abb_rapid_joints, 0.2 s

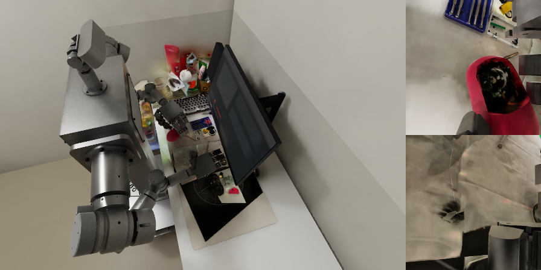R joints -128 104 -146 100 48 37 112, 337 -67 35, 11 53 -84, -94 33 9, 87, tips -60 -46 148, -84 -142 146, -64 -167 144, -6 -90 64. L joints -52 -90 -103 121 -94 -78 -75, 223 139 72, -7 -5 -100, 74 -67 -1, 48, tips -57 82 129, -68 144 127, -40 155 127, -11 105 32. Camera 181 -537 973, 16 55 -82, 96 -28 0
T_ROB_R: MoveAbsJ [-127.6,104.3,-145.8,100.3,48.0,36.6,111.9], vmax, fine, tool0;
T_ROB_R: g_MoveTo 86.7;
T_ROB_R: Set_thumb [-59.7,-45.6,147.7];
T_ROB_R: Set_index [-84.4,-142.2,146.1];
T_ROB_R: Set_middle [-63.7,-167.2,144.3];
T_ROB_R: Set_ring [-5.6,-90.1,64.2];
T_ROB_L: MoveAbsJ [-51.7,-89.8,-103.0,121.4,-94.2,-77.8,-74.9], vmax, fine, tool0;
T_ROB_L: g_MoveTo 48.0;
T_ROB_L: Set_thumb [-56.9,81.8,128.9];
T_ROB_L: Set_index [-68.3,143.8,127.2];
T_ROB_L: Set_middle [-39.5,154.9,127.3];
T_ROB_L: Set_ring [-11.1,104.9,32.3];

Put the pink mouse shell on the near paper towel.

T_ROB_R: MoveAbsJ [-127.8,105.5,-146.7,98.9,47.6,37.3,111.6], vmax, fine, tool0;
T_ROB_R: g_MoveTo 87.0;
T_ROB_R: Set_thumb [-59.6,-45.8,147.6];
T_ROB_R: Set_index [-84.0,-141.6,146.0];
T_ROB_R: Set_ring [-5.6,-90.1,64.0];
T_ROB_L: g_MoveTo 46.6;
